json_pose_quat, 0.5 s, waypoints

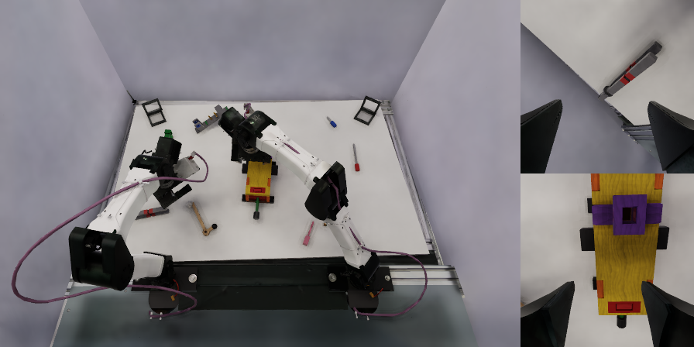R 354 30 152, 46 -3 -89, -7 -100 0, 72. L 252 343 134, 34 29 -89, -67 -59 -45, 93. Camera -184 -1 961, 51 1 -86, 0 -100 -1
{"right": {"position": [0.354, 0.030, 0.152], "rotation": [0.009, 0.971, -0.035, 0.237], "gripper": 0.072}, "left": {"position": [0.252, 0.343, 0.134], "rotation": [0.209, -0.886, 0.404, -0.097], "gripper": 0.093}}

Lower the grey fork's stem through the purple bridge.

{"right": {"position": [0.200, -0.014, 0.125], "rotation": [0.092, 0.943, -0.103, 0.304], "gripper": 0.073}, "left": {"position": [0.224, 0.426, 0.105], "rotation": [0.035, -0.814, 0.579, -0.005], "gripper": 0.094}}
